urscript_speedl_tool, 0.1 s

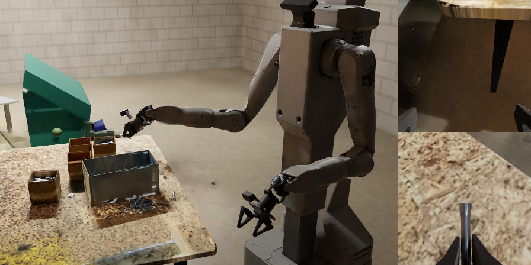R -390 802 2157, -66 67 35, 47 0 88, 11. L 176 878 1374, -63 61 -49, -51 16 85, 89. Base. Camera 880, 0 34 94, 100 0 0

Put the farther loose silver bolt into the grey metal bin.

speedl(in_tool([0.025, 0.005, -0.047, 0.01, 0.32, 0.00]), a=5) # right
rq_move(255) # right
speedl(in_tool([0.000, 0.000, 0.000, 0.00, 0.00, 0.00]), a=5) # left
rq_move(3) # left
set_base([0.000, 0.000, 0.00])
